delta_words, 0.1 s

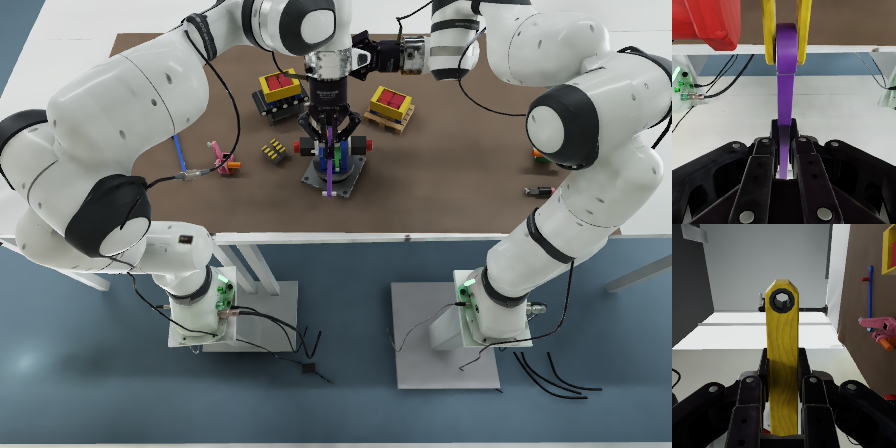R -20 687 774, -100 0 -1, 0 100 0, 23. L -25 686 491, 0 90 -43, 100 0 0, 10. Camera 982, -2 91 42, 100 2 0

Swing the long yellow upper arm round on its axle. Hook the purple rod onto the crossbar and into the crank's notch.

R right 0 tipaway 0 close 22 L right 1 up 4 tipnear 2 close 10
